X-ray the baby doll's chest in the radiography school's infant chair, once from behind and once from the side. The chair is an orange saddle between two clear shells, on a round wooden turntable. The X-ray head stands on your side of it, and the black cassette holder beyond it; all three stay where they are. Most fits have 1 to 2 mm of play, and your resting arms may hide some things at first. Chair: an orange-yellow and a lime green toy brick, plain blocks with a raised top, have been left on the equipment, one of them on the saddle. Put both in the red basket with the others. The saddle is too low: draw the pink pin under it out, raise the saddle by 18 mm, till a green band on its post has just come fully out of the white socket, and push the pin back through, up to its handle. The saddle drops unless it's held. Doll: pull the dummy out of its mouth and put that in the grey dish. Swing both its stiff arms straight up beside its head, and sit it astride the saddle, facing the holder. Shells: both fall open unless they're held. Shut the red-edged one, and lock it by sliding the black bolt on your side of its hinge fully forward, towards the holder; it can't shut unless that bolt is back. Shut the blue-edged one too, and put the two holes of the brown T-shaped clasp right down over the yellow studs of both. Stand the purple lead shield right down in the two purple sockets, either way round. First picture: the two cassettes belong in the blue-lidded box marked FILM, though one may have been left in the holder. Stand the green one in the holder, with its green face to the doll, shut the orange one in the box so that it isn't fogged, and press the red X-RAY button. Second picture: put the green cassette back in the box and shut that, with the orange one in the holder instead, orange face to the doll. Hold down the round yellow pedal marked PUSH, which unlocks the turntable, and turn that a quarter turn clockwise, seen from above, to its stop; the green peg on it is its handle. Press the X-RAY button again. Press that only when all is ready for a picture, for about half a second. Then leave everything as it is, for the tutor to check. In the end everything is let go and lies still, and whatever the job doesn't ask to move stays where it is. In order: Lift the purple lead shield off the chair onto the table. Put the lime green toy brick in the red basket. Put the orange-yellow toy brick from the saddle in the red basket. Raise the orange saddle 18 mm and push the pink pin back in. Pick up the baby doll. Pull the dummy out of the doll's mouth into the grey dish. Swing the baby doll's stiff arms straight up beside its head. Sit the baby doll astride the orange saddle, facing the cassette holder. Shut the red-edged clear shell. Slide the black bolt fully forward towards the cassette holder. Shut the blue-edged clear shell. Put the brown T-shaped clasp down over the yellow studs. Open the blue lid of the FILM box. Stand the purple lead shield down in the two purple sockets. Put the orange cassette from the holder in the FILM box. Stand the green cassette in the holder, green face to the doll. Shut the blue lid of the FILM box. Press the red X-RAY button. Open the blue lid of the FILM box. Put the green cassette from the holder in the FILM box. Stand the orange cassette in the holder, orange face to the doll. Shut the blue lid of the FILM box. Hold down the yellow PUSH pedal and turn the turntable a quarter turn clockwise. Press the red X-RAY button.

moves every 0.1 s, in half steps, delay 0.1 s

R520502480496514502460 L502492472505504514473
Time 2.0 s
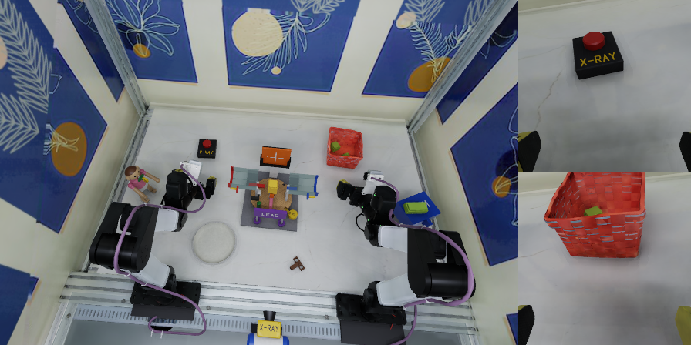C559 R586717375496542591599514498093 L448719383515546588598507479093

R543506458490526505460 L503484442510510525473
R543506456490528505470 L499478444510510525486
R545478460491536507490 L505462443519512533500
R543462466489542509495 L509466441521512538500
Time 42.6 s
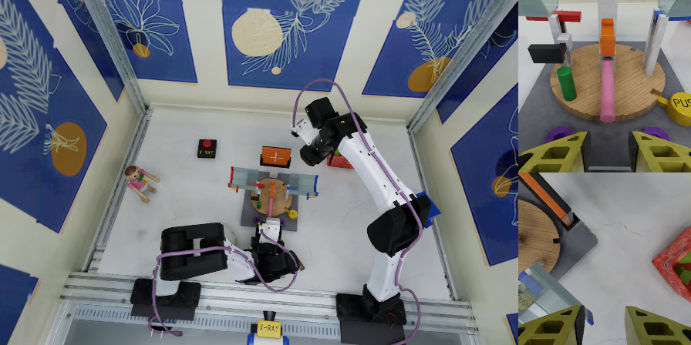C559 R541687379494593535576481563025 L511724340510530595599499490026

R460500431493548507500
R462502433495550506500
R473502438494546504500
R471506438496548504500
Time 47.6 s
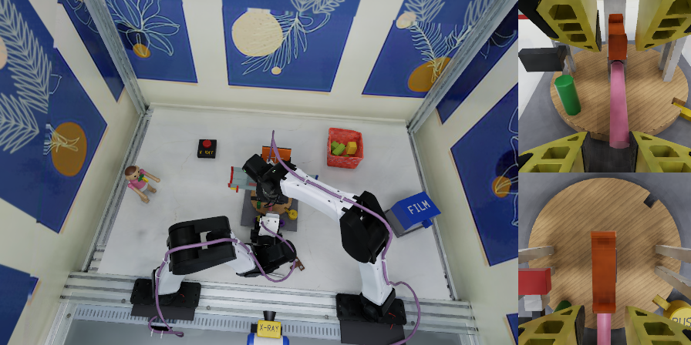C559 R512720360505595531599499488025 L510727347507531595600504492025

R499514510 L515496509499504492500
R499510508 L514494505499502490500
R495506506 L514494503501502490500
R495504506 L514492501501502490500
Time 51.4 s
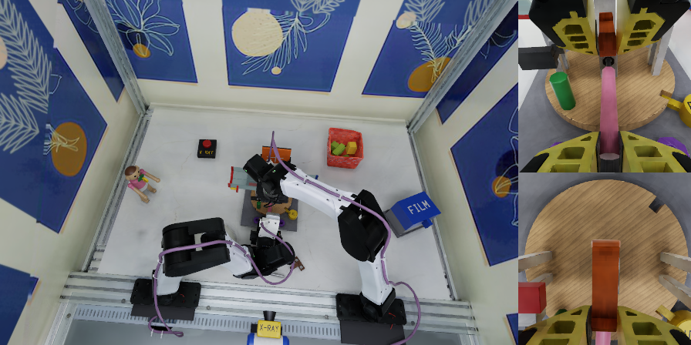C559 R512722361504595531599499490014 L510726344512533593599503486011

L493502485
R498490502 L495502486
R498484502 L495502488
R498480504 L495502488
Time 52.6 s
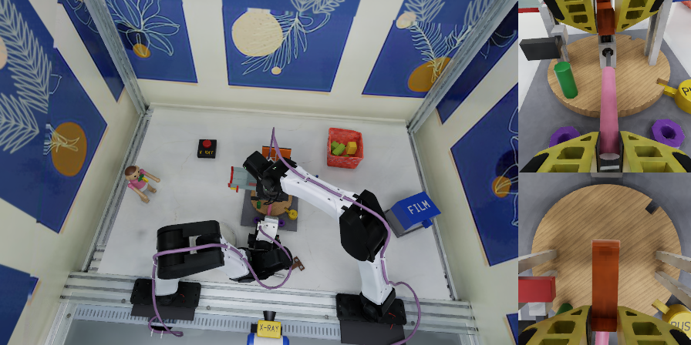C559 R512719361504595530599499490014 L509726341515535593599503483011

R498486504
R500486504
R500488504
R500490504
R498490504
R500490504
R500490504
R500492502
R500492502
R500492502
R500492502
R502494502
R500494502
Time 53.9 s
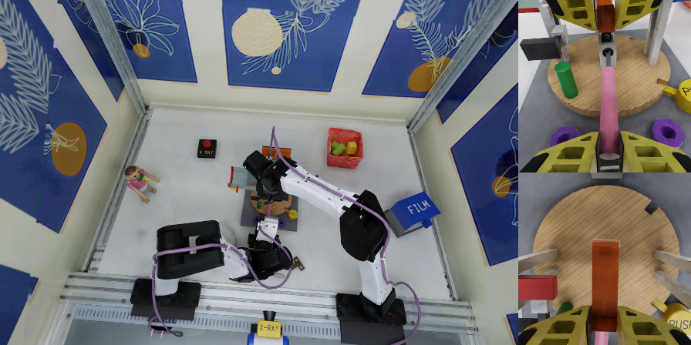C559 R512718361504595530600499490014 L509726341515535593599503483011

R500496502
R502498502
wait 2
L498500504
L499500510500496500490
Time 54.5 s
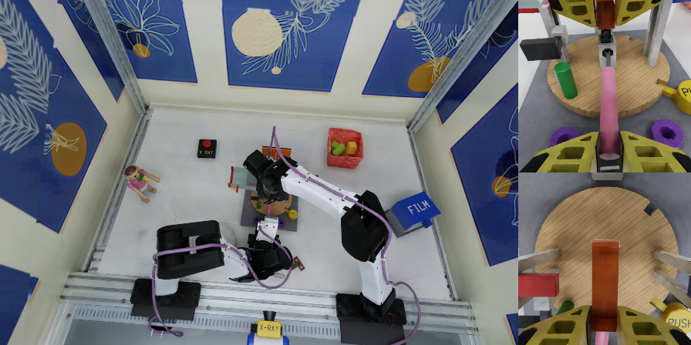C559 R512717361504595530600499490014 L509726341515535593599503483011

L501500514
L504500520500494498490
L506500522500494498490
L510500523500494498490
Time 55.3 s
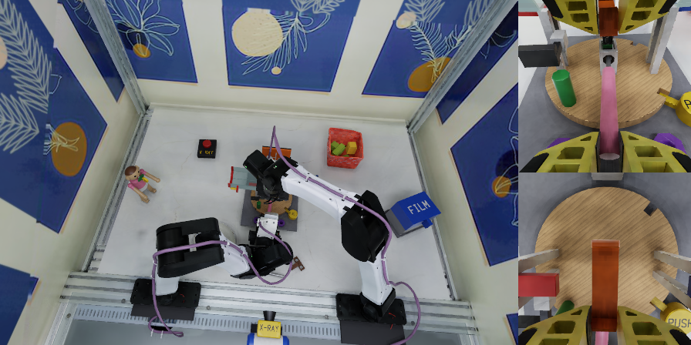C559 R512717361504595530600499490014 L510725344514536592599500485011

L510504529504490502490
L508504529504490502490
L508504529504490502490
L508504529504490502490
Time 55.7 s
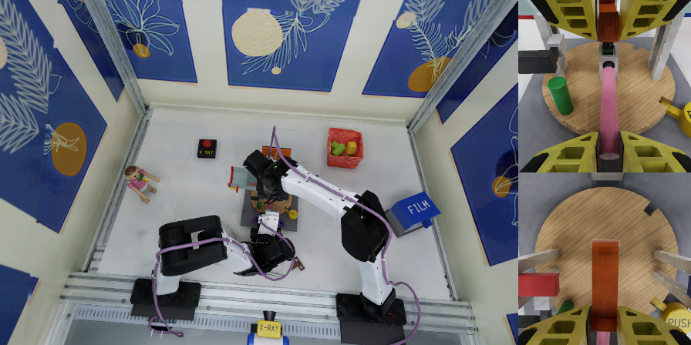C559 R512717361504595530600499490014 L511725346512535593599499487011

L508504523504490502490
L505504518504492504490
L505504514504494504490
L505504514504494504490
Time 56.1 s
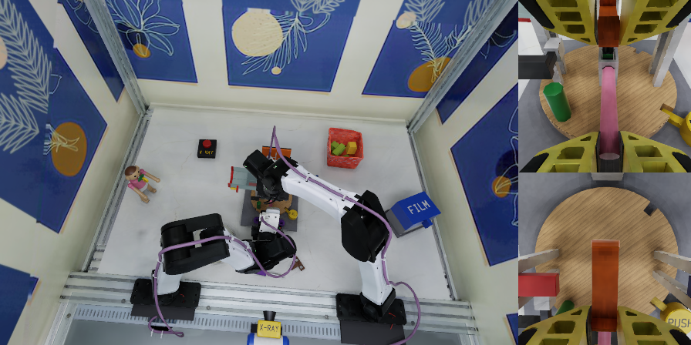C559 R512717361504595530600499490014 L511725348511535593599498489011

L503504514504494504490
L505504514504494504490
L503504510502494504490
L500500500500500500490
hold
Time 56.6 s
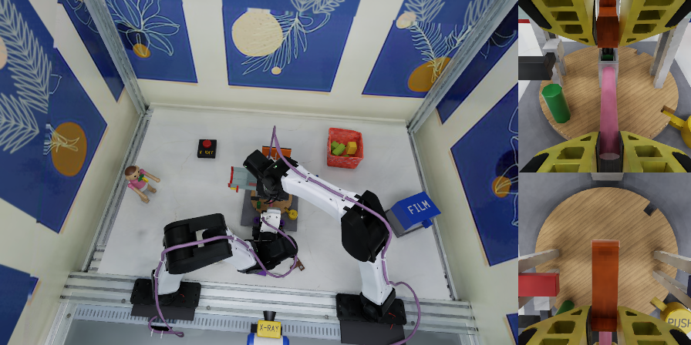C559 R512717361504595530600499490014 L512725348510534593599500490011

hold
hold
R500502500500502500514 L500500500500500500517
R500502500500502500513 L500500500500500500517
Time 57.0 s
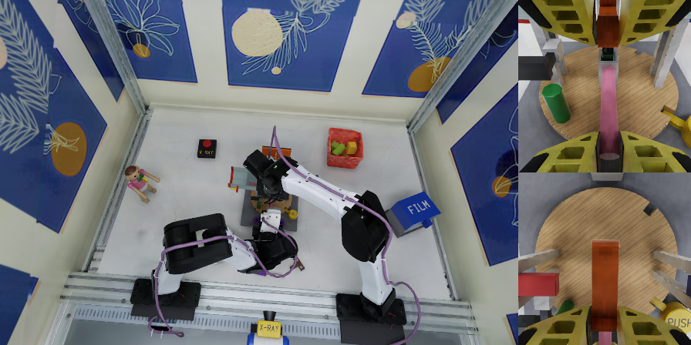C559 R512717361504595530600499490016 L512725348510534593600500490013

R500502498500500500509 L500500500500500500514
R497506488
R497508484
R497508484494498498500
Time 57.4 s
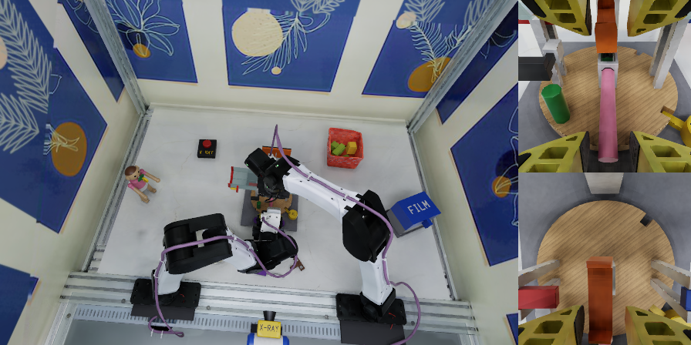C559 R513716363504594533599500489026 L512725348510534594599499490027

R497506486
R499506488
R506480475492498495500 L495498484498500506500
R511454461489498491500 L490496471497502510500
R513444459487498491500 L487494467497502512500
R496420472496498500500 L485482463500500506500
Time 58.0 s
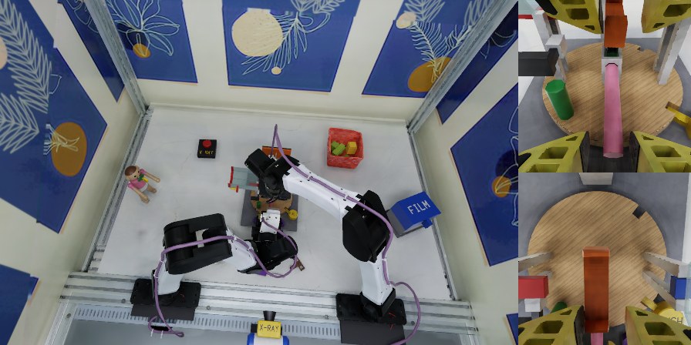C559 R514715361506595530599497490026 L511726347509535593600501490027

R489408485502500506500 L485474461502500500500
R485416491505502508500 L481476465
R480428496507488511500 L453472470502492500500
R478442498507476513500 L423472472500484502500
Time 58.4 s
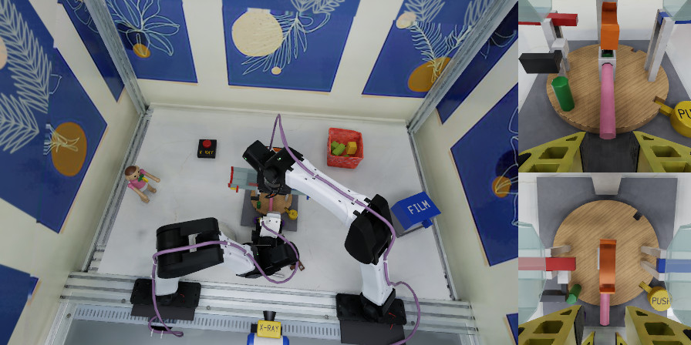C559 R512703360503595532600500490026 L511722343510535593599499490027

R479452494509464515500 L404466480500478504500
R479458490511458517500 L396462484498474506500
R481472490509464515500 L411476487499478510500
R475474494512462519500 L405478490499478512500
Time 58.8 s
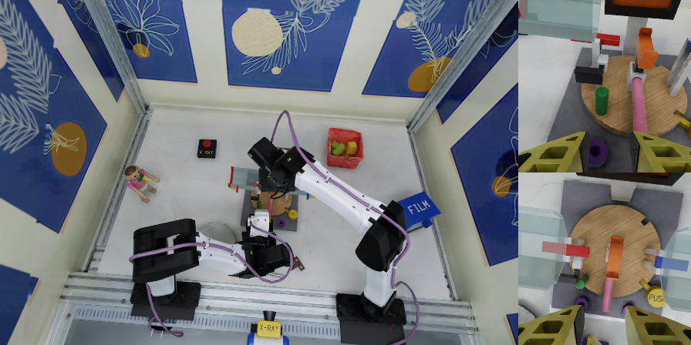C559 R512696358494593536600505504026 L502716341503535594600494499027

R472474496514458523500 L401472492499476512500
R474480498514464519500 L413470493501480510500
R472470500516464523540 L407464498501476510540
R470468504516462525540 L402464500499474512540
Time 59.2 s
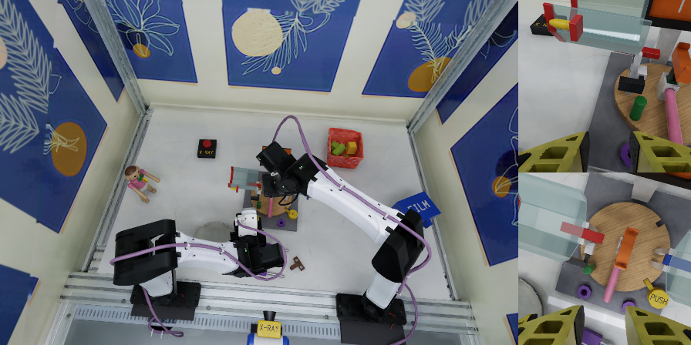C559 R512694354484592537598509520026 L493712340495537593599493508027

R474474502514466523520 L408464500499476512523
R474470502516464523500 L406454502501474510500
R472468500516464525500 L404452504501470510500
R472468498516462523500 L400452504501470512500
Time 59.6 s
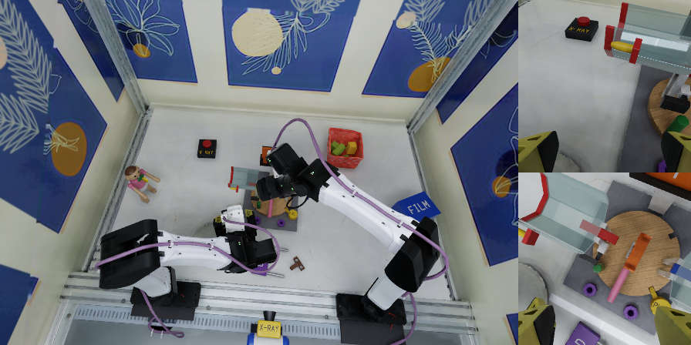C559 R511691352470587538592515536065 L480708341483538591597493522069

R472464500516462525500 L398452508499468512500
R470462500518458527500 L395452511499466512500
R472466500516462525500 L405456512499470512500
R472466498516462525500 L406460510497472512500
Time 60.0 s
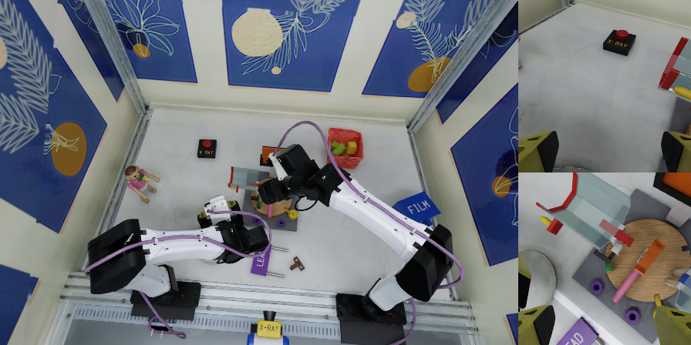C559 R511689351460584537585519549065 L469703343469539587593493537069

R470462498516462525500 L402464510495472512500
R472462496518460525500 L399462510495470512500
R474466500516468523500 L426470504495480512500
R474464500516468523500 L433474510493482513500
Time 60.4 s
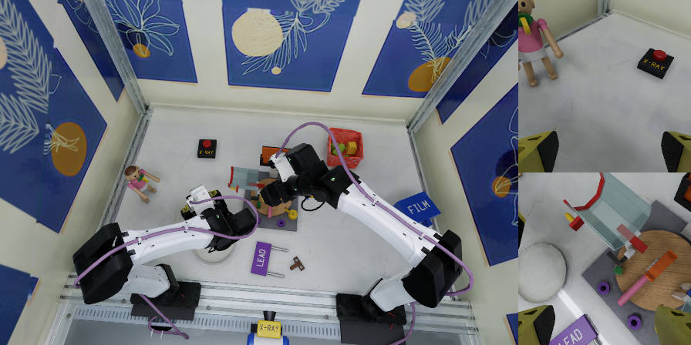C559 R510686349449579534575522563065 L455698347454539580584491553069

R474462500516466525500 L427474518491480513500
R476460498516462525500 L416470527491474511500
R476458496518462525500 L420472529493476507500
R473458494518460527500 L426476530492478505500
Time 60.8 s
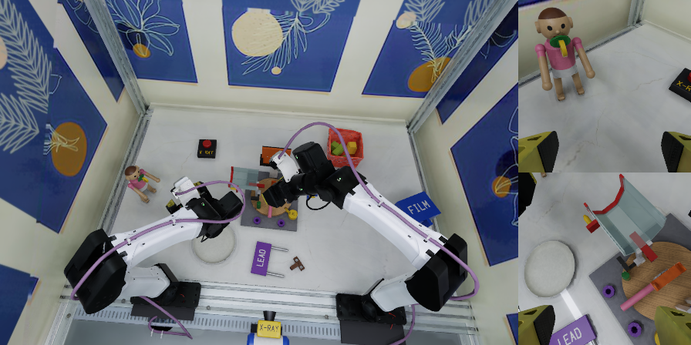C559 R510684348439574529563524574065 L441695351439538569573494568069

R473458492518460527500 L426482530492480503500
R478462496516466523500 L450486524492488503500
R477458494518462525500 L450488524494488500500
R477452490520454528500 L444492527494486498500
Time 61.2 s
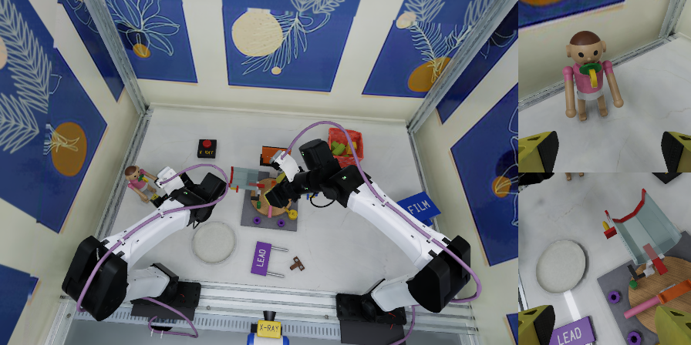C559 R509681347430568523551524583065 L428693355429538559562497578069

R477446490523448532500 L434494530494482498500
R477442488523444534500 L440496531494482498500
R477442484525440536500 L455500534494486498500
R476444482525440534500 L463506533492490499500
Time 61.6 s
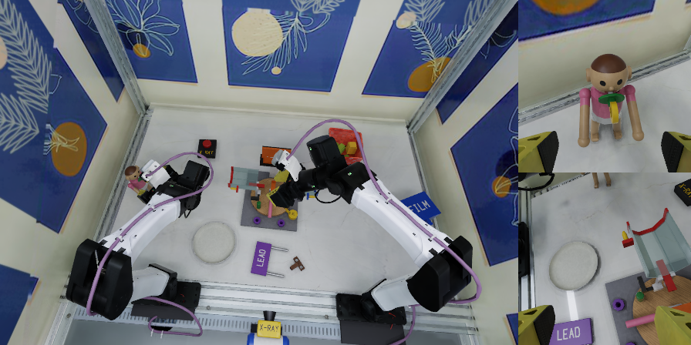C559 R509677345421560513531522592065 L416692358421539548551496586069

R479456486518452529500 L478508524492496499500
R482464481514452527500 L484506523494496498500
R486470479512452525500 L486504523494496498500
R489474485508460521500 L488504521494496498500
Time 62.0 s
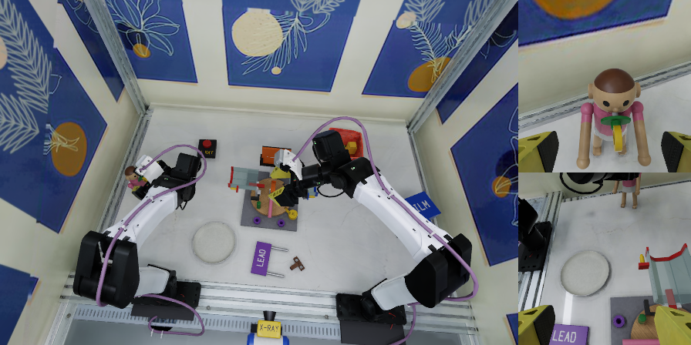C559 R508672343414550501509514599065 L411692361418539542545497589069

R489472487510456523500 L487506517494498498500
R491470487508456523500 L489506515494498497500
R491474491506460522500 L491506513494500497500
R491476491504464522500 L497506512494502498500
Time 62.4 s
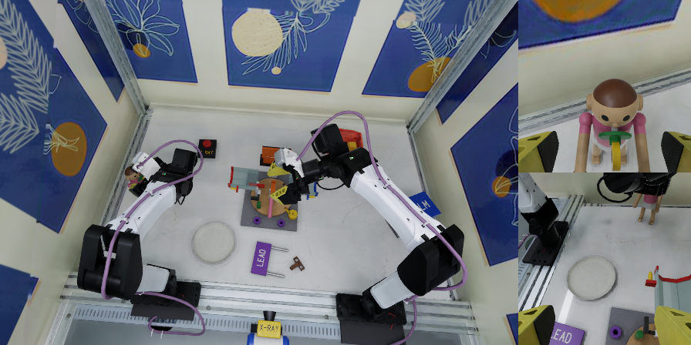C559 R507669342411545489491507599065 L408692363417540539541497591069

R491478493502466520500 L501506510494502498500
R490476497502466520500 L501508510494502498500
R492478499500470520500 L501508508494502498500
R496486494495478516500 L500506506494502498500
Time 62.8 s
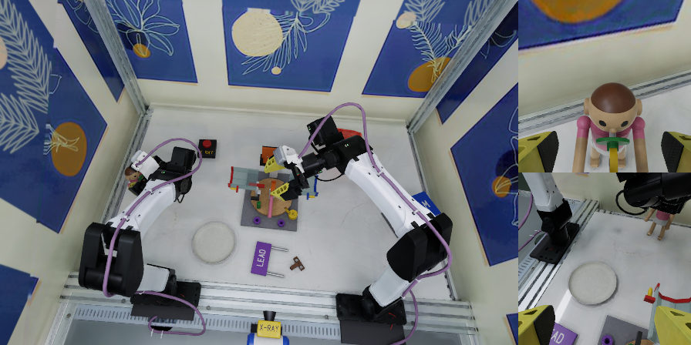C559 R506666343411541479477499597065 L407692364417540538541497591069

R497492492491484513500 L502506506494502498500
R498492494489490511500 L502506506494502498500
R496490500489492511500 L502506506494504498500
R496492500489494511500 L502506504494502498500
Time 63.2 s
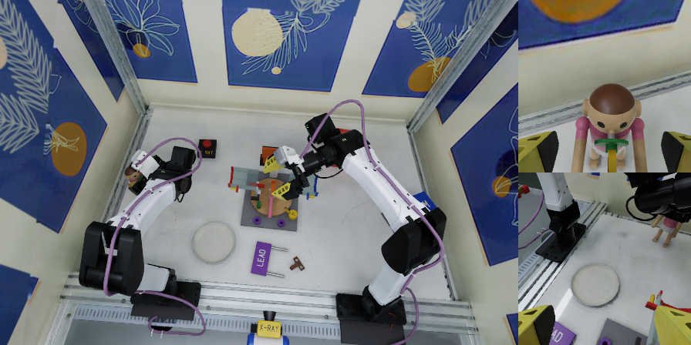C559 R506666342412540475471497596065 L407692364417540538541497591069

R494492502489494511500 L502504502
R496494502489496509500
R496492500493498507500 L500502496
R498492498494498504500 L500502494
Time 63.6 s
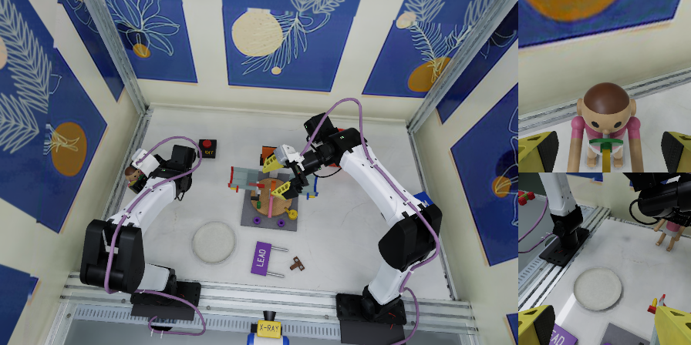C559 R506666342412537471469499595065 L407693365417541539541497591069

R500492498 L500502496
L500502496
hold
R500506502
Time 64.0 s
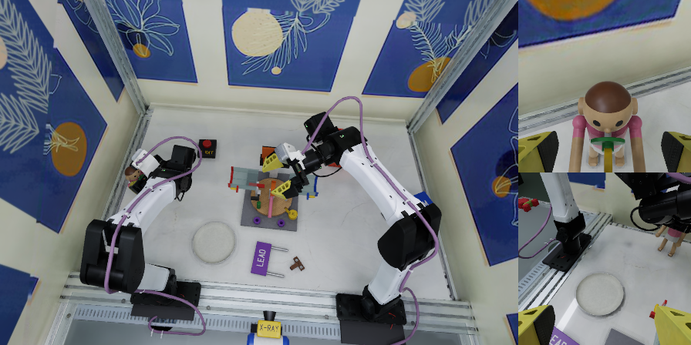C559 R506664342411534470468500595065 L407693365417541538541498591069

R500506502
R500504502
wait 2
L491502507504500500500
L483506515506500500500
L475512516
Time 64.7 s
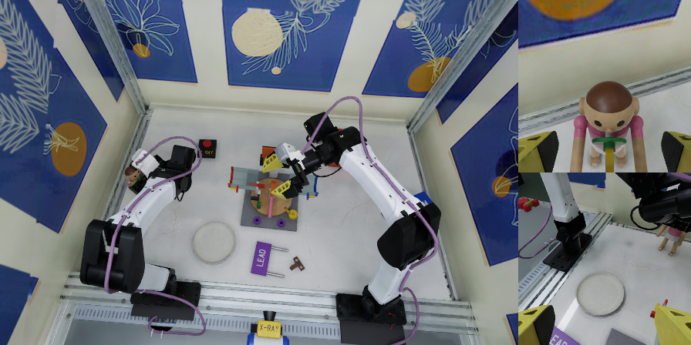C559 R506665342411534470468501595065 L407693365417541538541499591069

L475518516502500500500
L477526512
L479530510496502500500
L483528509
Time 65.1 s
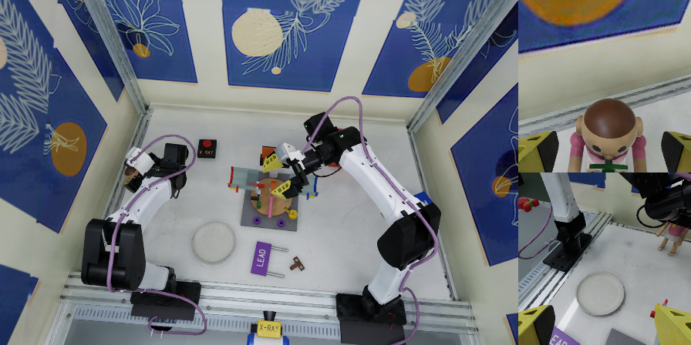C559 R506665342411534470468501595065 L402694367417541537539498592069

L485526509
L491522507
L491522507
L489522507
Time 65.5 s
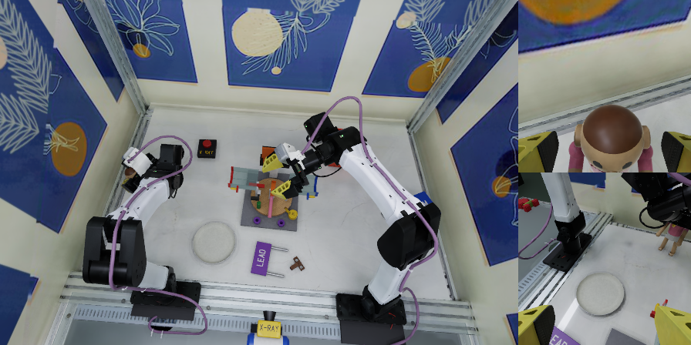C559 R506665342411534470468501595065 L400695368417541536540499592069

L487522507
L488522505
L494520504
L498518504
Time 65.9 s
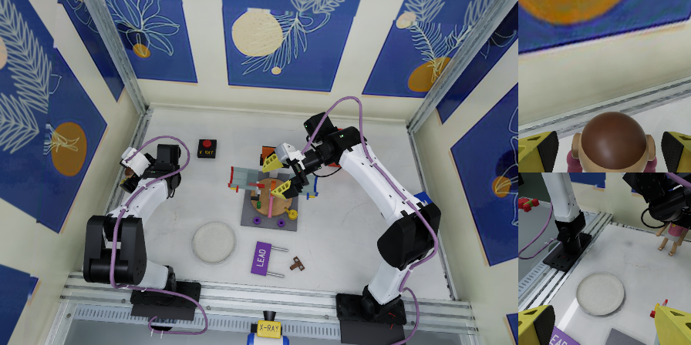C559 R506665342411534470468501595065 L398696368417541536540499592069

L498516502
L498516500
L498516500
L500516500
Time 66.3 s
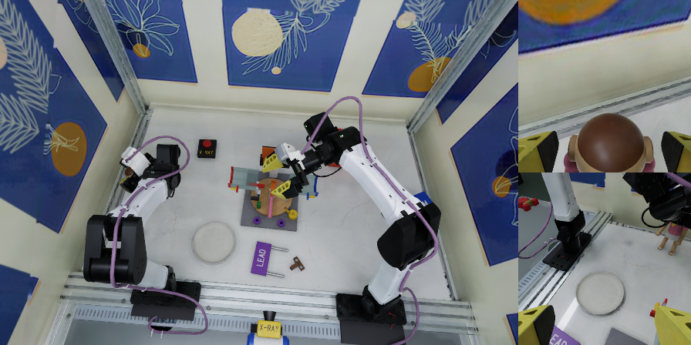C559 R506665342411535470468501595065 L398697369417541537540499592069

L500512500
L500506502
hold
hold
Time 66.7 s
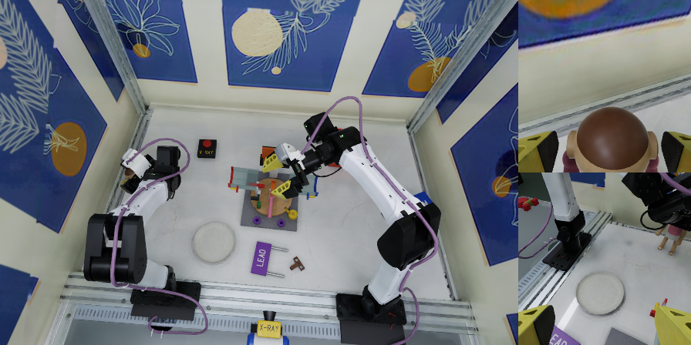C559 R506665342411535470468501595065 L398698369417541537541499591069

hold
hold
hold
L500502498498498500462
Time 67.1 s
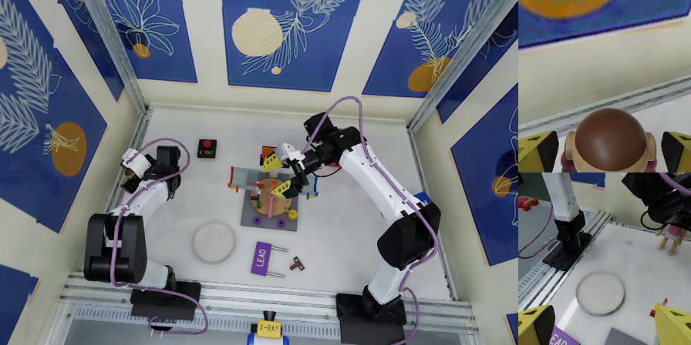C559 R506665342411535470468501595065 L398698369417541538541498591069

L500500498498498500462
L500500498498498500480
L500500498498498500480
L500500498498498500481
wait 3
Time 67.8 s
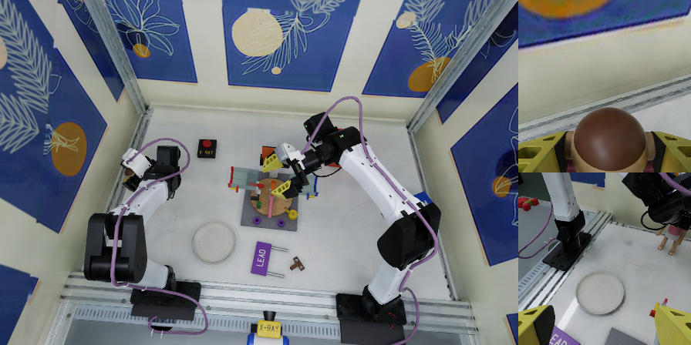C559 R506665342411535470468501595065 L398699369417541538541499591052

hold
L504466500
L508434501500502500490
L524418518500516502490
